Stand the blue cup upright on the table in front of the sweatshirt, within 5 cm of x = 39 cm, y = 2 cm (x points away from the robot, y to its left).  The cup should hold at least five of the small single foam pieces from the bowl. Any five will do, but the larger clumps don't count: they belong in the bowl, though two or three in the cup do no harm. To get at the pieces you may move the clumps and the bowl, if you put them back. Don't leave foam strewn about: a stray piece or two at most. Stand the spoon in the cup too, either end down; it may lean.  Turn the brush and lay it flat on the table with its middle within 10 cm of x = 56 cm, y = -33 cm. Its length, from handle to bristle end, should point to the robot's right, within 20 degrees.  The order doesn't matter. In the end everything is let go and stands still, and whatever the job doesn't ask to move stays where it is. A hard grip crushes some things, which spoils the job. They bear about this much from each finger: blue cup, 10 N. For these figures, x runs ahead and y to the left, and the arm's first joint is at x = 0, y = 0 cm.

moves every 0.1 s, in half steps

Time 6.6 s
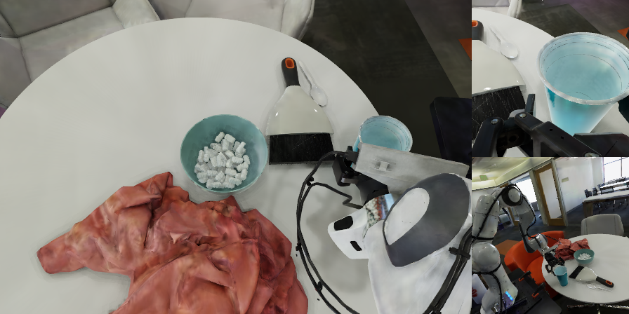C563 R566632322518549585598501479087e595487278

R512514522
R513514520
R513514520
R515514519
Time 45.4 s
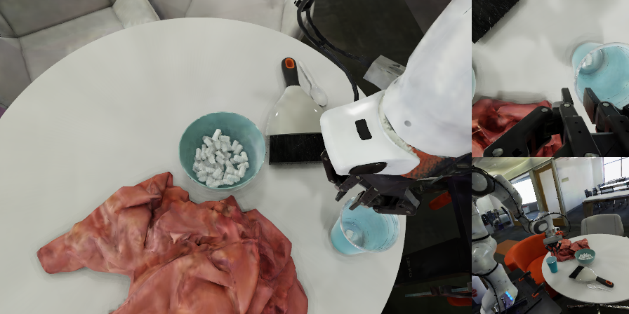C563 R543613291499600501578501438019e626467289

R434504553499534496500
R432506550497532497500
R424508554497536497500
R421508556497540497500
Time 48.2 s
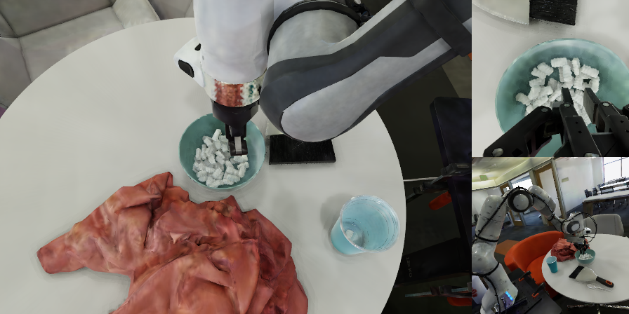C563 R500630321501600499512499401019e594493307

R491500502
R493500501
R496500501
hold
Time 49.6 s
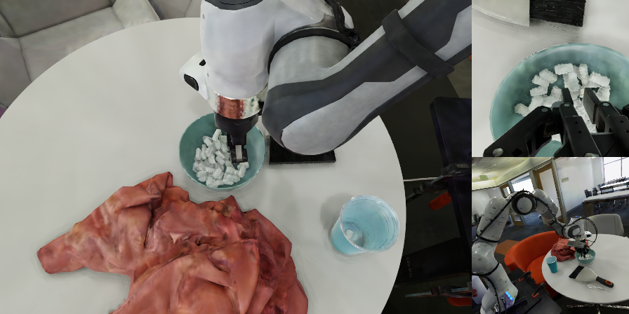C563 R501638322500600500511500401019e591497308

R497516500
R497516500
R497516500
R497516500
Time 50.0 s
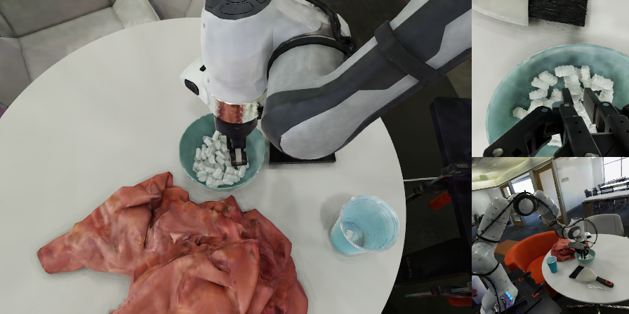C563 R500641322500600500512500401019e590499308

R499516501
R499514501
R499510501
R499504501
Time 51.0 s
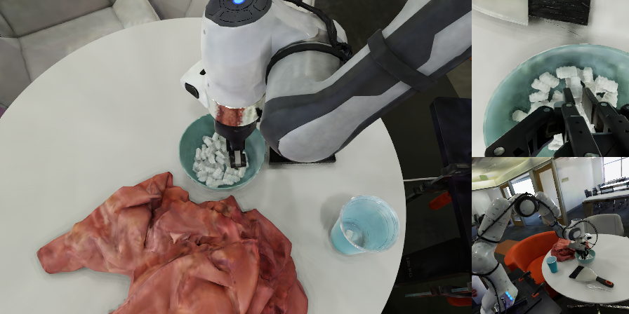C563 R500643322500600500511500401016e589501309

R500500500499502499484
R501502499499500499492
R501500499499500499493
R501500499499500499493
R503500500499500499493
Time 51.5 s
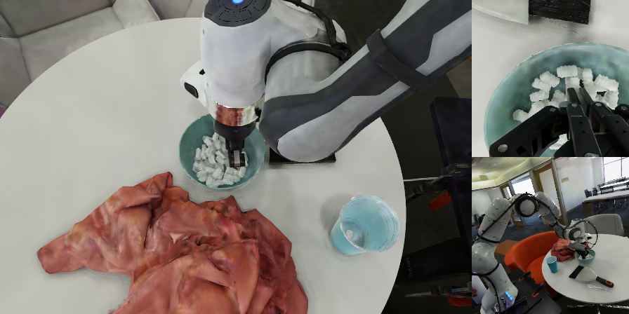C563 R500643322500600500511500401007e589501309

R503500497
R503500497
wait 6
R500494500
R500486503
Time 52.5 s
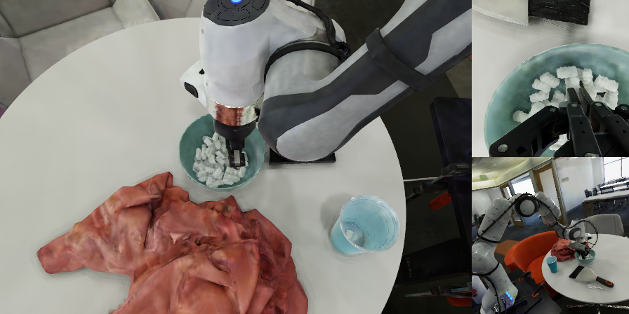C563 R500643322500600500510500401007e589501309

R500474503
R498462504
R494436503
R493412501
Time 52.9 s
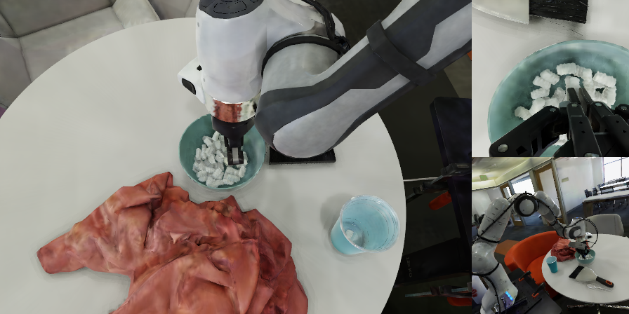C563 R499639323501600500510500400007e589500308

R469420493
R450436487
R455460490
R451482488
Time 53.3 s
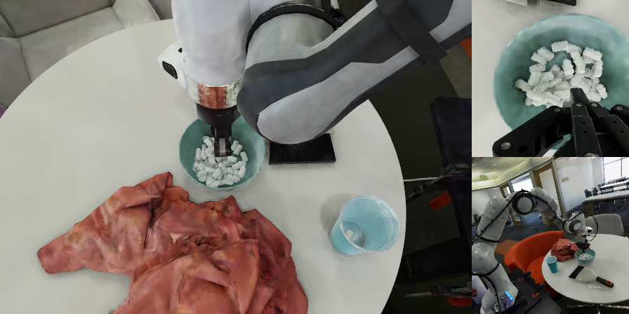C563 R494630321501600499510499401000e590497307

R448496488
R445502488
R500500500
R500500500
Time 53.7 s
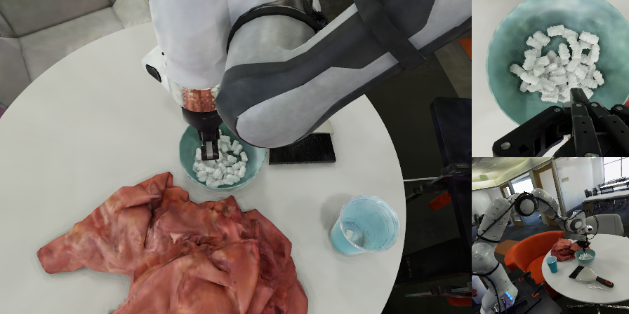C563 R490630319501600499511499401000e588500306

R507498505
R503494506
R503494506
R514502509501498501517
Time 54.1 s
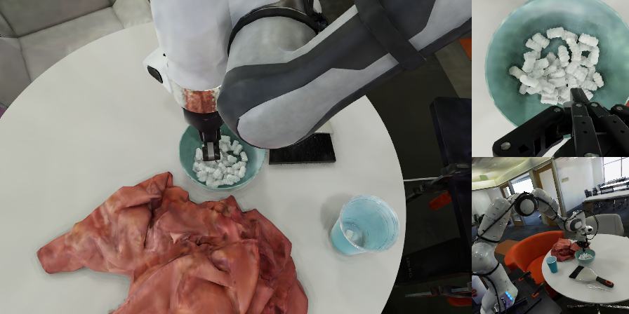C563 R490630319501600499511499401001e588500306

R524510514501496501517
R531516515501494501514
R531516515501494504505
R529512514501492504500
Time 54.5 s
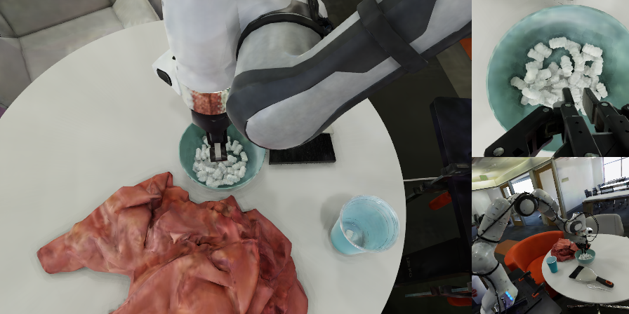C563 R493633320502600499511499401017e589500307

R526508514503492503500
R525502512503492503500
R522500512504490504500
R522500512504490504500
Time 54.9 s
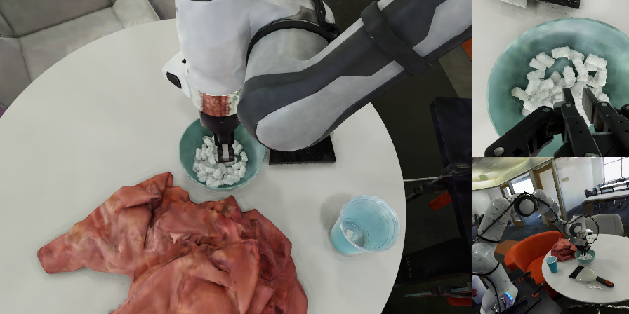C563 R496636321502600498512498401016e589500308

R519498512504492504500
R515494511504492504500
R511490509504492504500
R508488509504492504500
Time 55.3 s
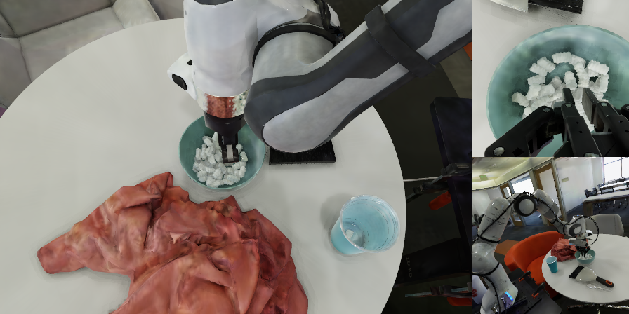C563 R497637321501600498513498401016e589499308

R508488509504494502500
R508488509504494502500
R507490507504494502500
R505492506
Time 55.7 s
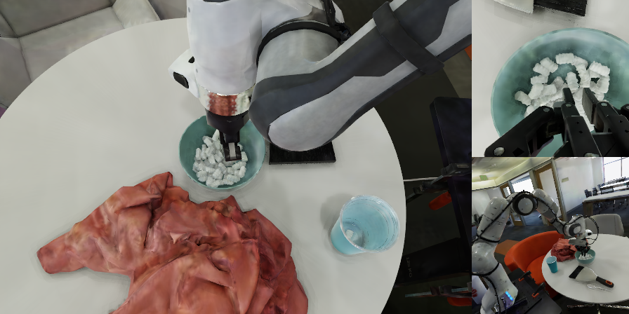C563 R498636322500600500515500401016e590498308

R503496503
hold
hold
hold
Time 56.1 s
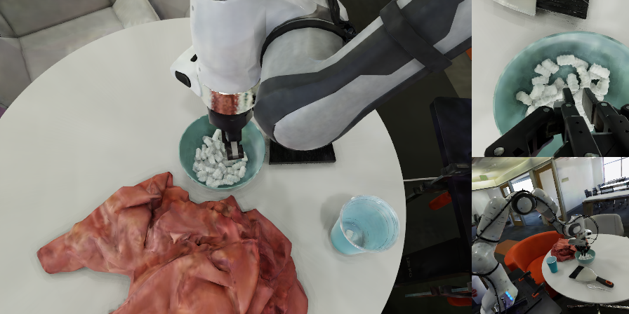C563 R498635322500600501517501401016e591497308

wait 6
R497516497499506501500
R496528496497508500500
R495534494497510500500
R496538493497510500500
R492536494497510500500
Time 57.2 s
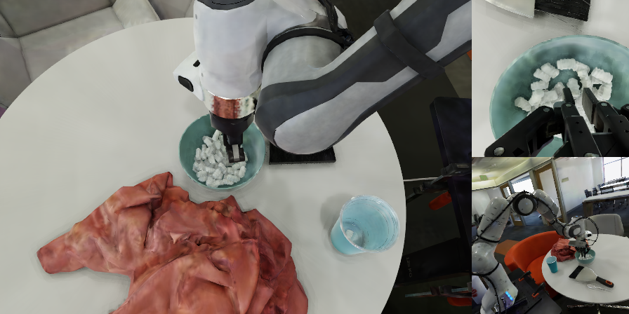C563 R499638322500600500516500401016e590499308

R489532494499508501500
R487528495499508501500
R487528495500508500500
R487522495500508500500
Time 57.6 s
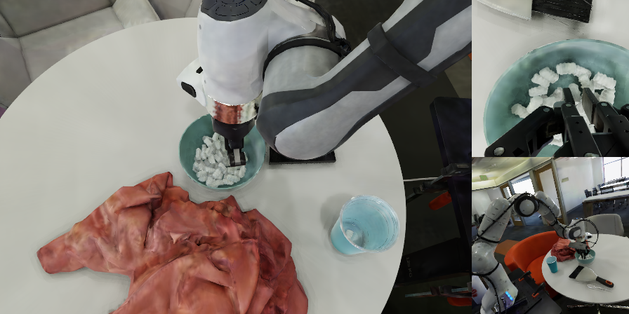C563 R499641322500600500515500401016e589500309

R486520497500508500500
R486518497500508500500
R486514497500506500500
R486512497500506500500
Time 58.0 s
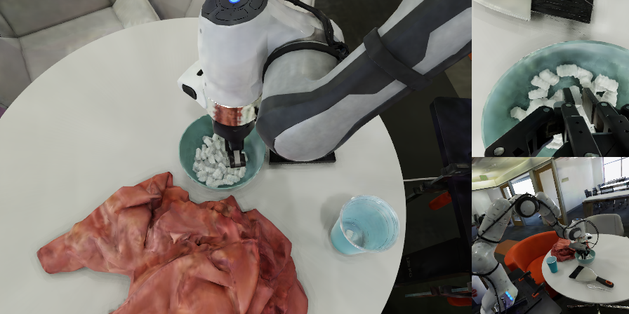C563 R499643322500600499515499401016e588501309

R486510497500506500500
R486510497500506500500
R486510497500506500500
R487510495500506500500
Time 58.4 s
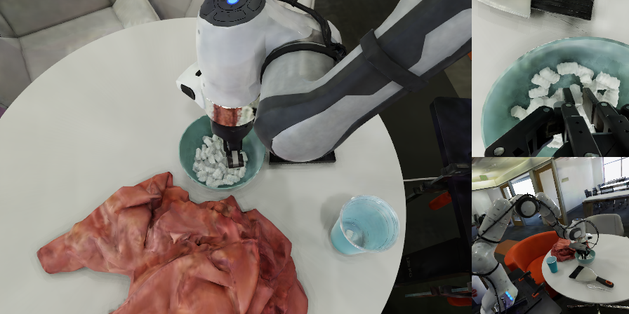C563 R498643322500600499514499401016e588502309

R492506497
R494504497
hold
hold
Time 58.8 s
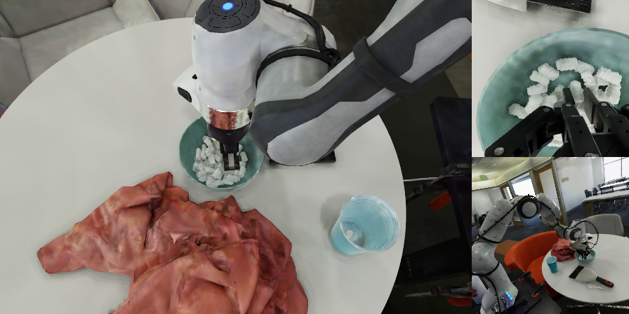C563 R497644322500600500512500401016e587503308

R503498500
R504498499
R504498499
R504498499
R504498499
R504498499
R504498499
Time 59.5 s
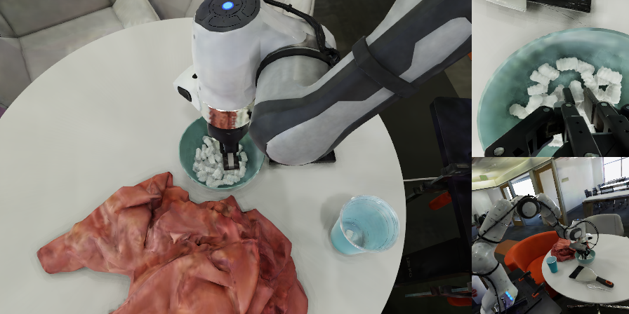C563 R497644322500600499512500401016e587503308

R504498499500500500483
R504498499500500500483
R504498499500500500486
R504498499500498500493
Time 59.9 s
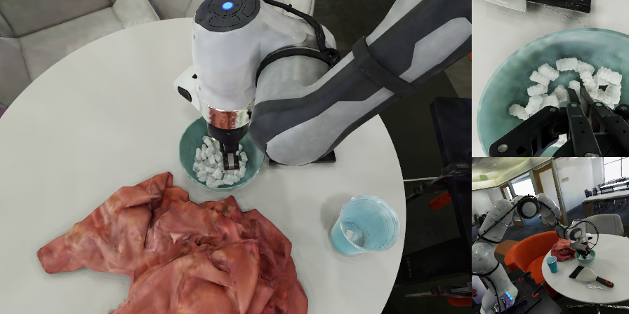C563 R497644322500600499512499401007e587503308

R504498499500498500493
R504498499500498500493
R503498500
R503498500
R503498500
R503498500
R503498500
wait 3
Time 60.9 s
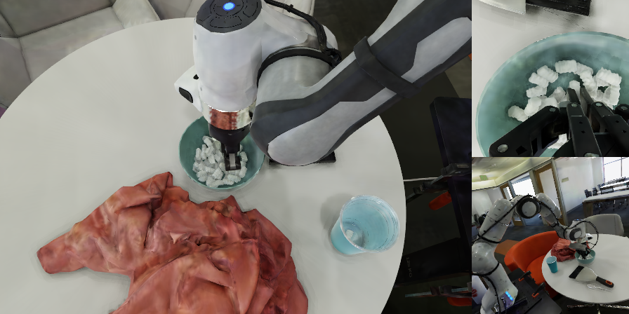C563 R498644321500600499513499401007e587503308

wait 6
R499492501
R500486503
R500474503
R503464503
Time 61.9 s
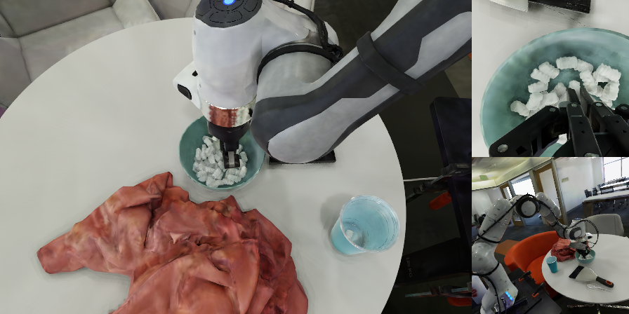C563 R497642322499600500513500401007e588502308

R501446501
R503430500
R482436492
R462448483
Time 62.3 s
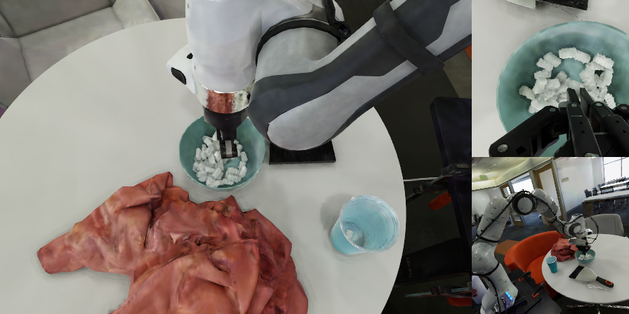C563 R496633323499600501513501401007e590498307

R447472478
R439494478
R438508481
R447518484
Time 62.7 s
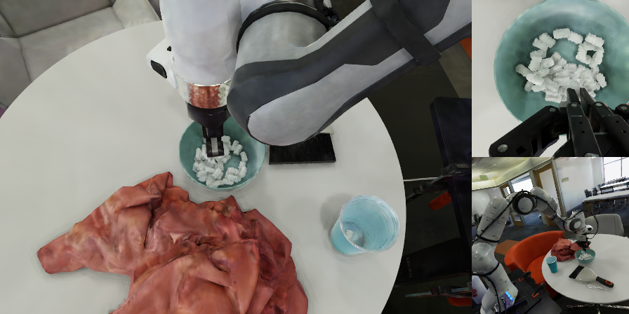C563 R490629320499600501514501401007e589498306

R457530488
R466538493497504497493
R473538495497506497493
R475538496497506497493
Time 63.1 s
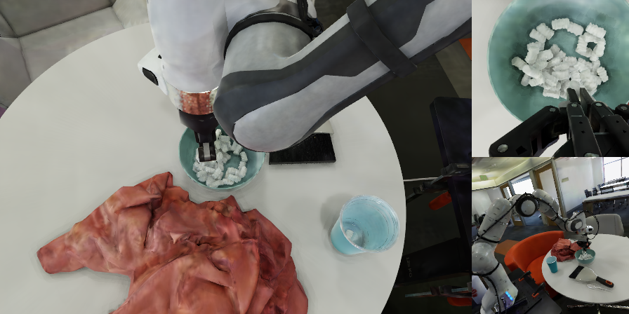C563 R487632319499600500514500401007e587501306

R475536496
R475534493
R475534493
R478528493
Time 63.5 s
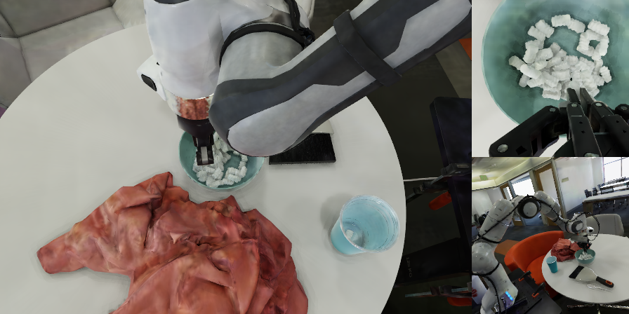C563 R486635319499600500514500401007e586504306

R480522496
R482518498
R483514499
R483514499
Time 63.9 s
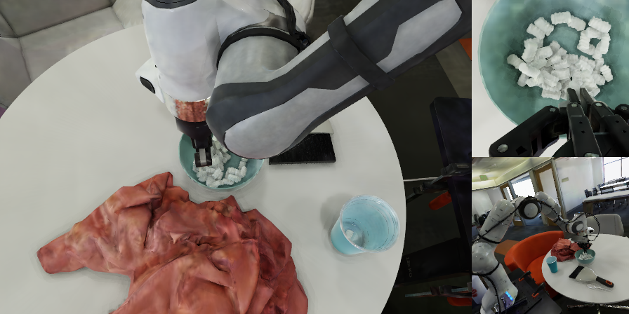C563 R485636319500600499514499401007e585505306

R485512498
R489510500
R493506501
hold
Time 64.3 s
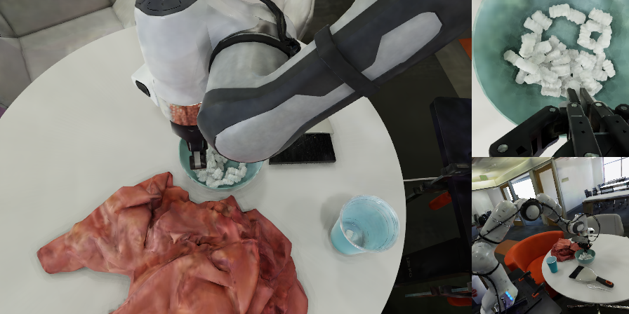C563 R484637318500600499512499401007e584508306

hold
R503496500
R504496499
R504496499
R504496499
R504496499
R504496499
R504496499
R504496499
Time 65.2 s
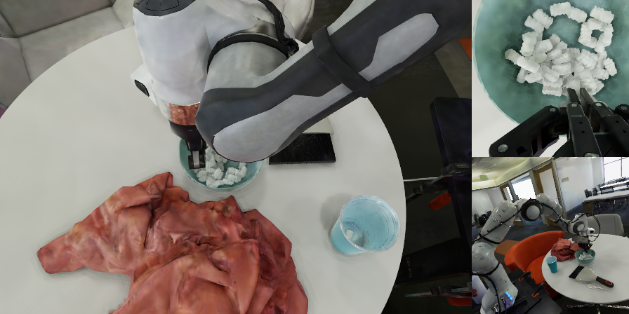C563 R483637319500600499512499401007e583508306

R504496499500498500521
R506496500500498500521
R506496500500498500520
R506498500500498500511
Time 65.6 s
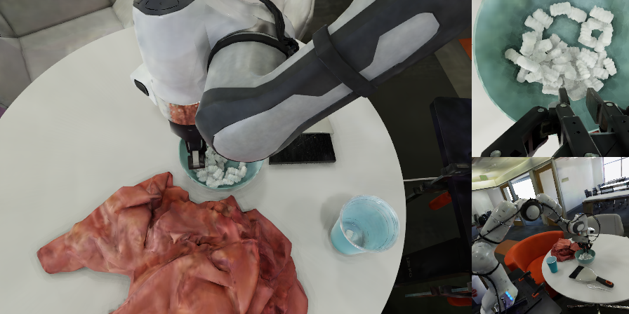C563 R483637319500600499512499401027e583508306

R506498500
R504500499
hold
hold
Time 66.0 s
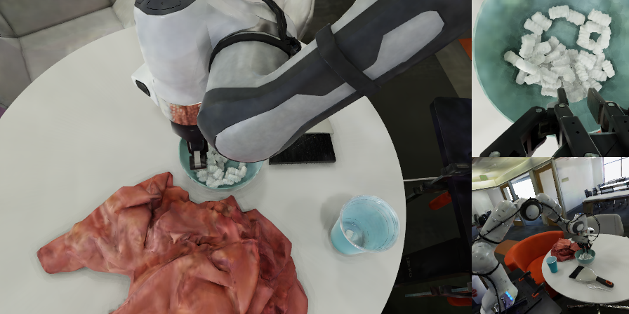C563 R484637318500600499512499401028e584507306

hold
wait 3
R503474506503504500500
R507446507503510500500
R517448512506524497500
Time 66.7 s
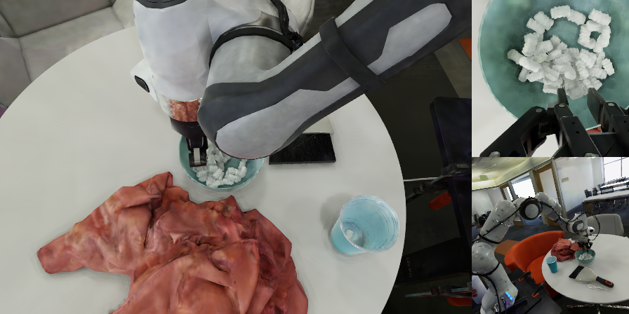C563 R484634319500600500511500401028e584506305

R528458512509538495500
R536480510512548492500
R539494507513552491500
R539502504513554491500
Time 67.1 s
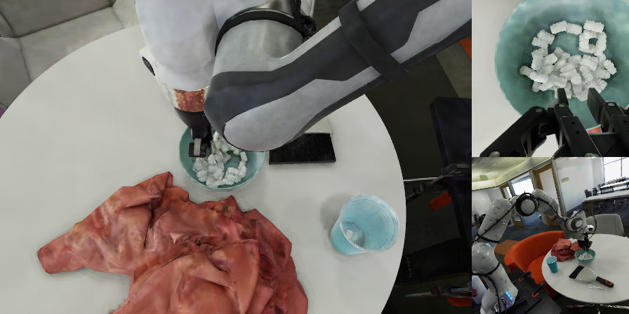C563 R488630322503600505491505401028e586501303

R538502506513554491500
R535500508512554489500
R532498508510554488500
R531498507509552489500
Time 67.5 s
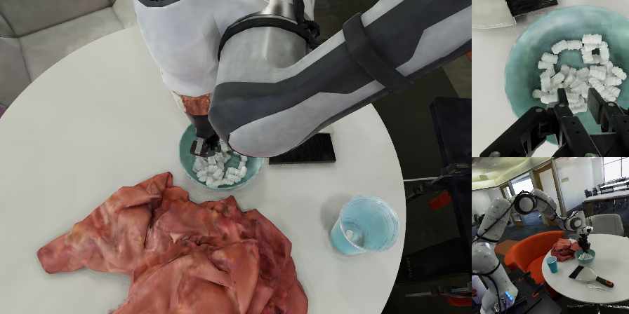C563 R493630324509599509468512406028e586500299

R527498505509550489500
R520500504509540492500
R515500502507534493500
R513500502506530495500
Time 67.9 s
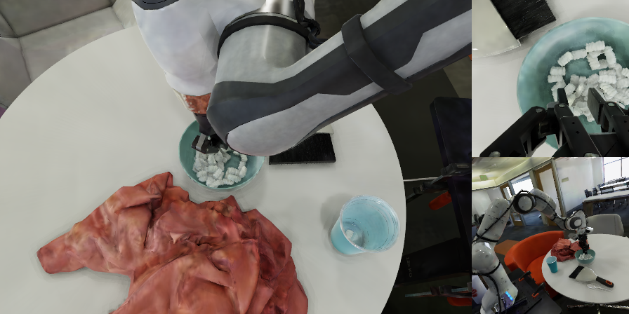C563 R497630326515598510452516414028e586500298

R513500502505528493500
R514500503505528493500
R511500500505524493500
R504500499504518496500
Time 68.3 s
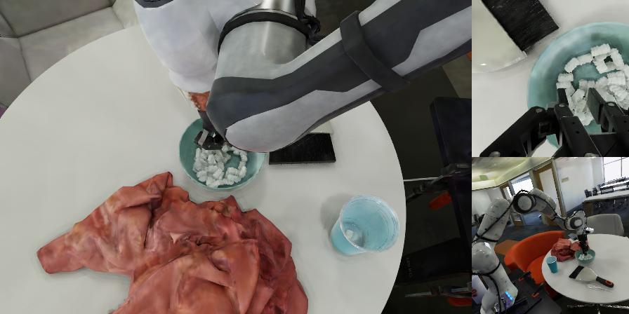C563 R500630327518598510444519419028e586500297

R499500496503512497500
R496500493503508497500
R496500493503508497500
R496500493501506499500
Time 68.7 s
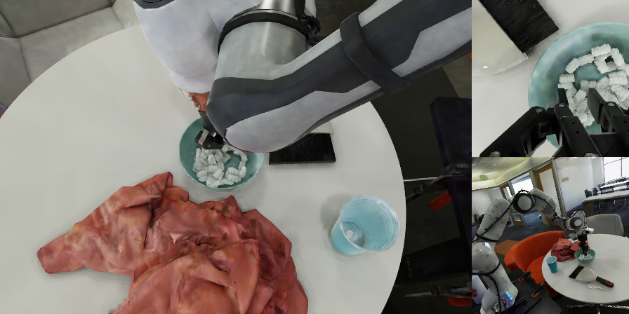C563 R500630327518598510442519421028e586500297

R495500494501506499500
R495500494
R494500497
R494502500
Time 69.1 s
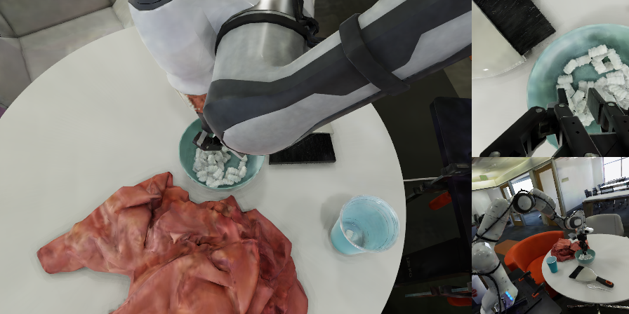C563 R500630326519598511441520422028e586500296

R496504501
R497506503
R497508503
R499508501
R497506500
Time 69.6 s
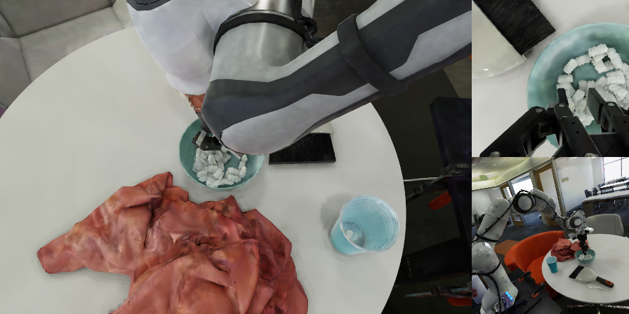C563 R500630326519598511440520422028e585500296

R497504500
hold
hold
hold
